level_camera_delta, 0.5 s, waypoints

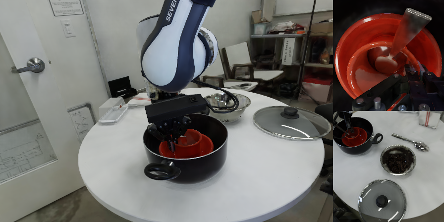R -20 330 458, 4 100 0, -98 3 -20, 5. Camera 400, -5 42 91, 99 12 0

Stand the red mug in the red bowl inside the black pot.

R501500500500500500534
